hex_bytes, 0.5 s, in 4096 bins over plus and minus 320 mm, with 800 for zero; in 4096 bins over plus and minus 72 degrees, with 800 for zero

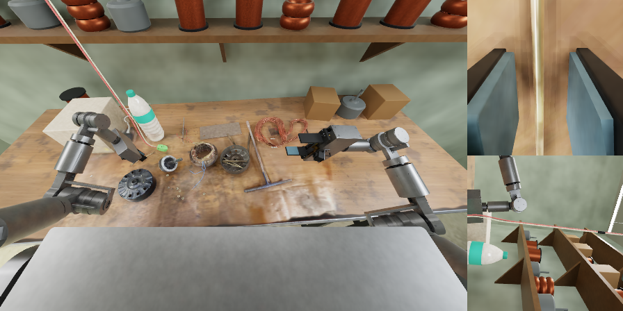R 188 358 290, -98 -16 -12, 18 -97 -15, 68. L -465 615 429, 15 98 14, -67 -1 74, 19. Base. Head 0 54. Camera 633, -1 82 58, 100 1 0

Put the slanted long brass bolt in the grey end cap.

8008008008008008002D27FF8018137FE7FC7FECAC800800800800800
